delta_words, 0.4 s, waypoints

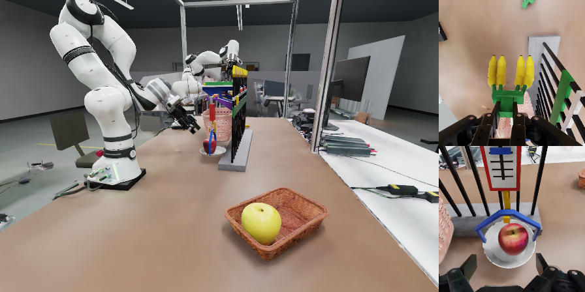R -122 281 1097, 70 70 -14, -19 0 -98, 88. L 80 41 1725, -13 90 -41, 97 3 -23, 21. Camera 454, 0 32 95, 100 0 0

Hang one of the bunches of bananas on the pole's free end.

R open 1 L left 2 near 11 tipnear 6 ccw 2 tipleft 1 close 21
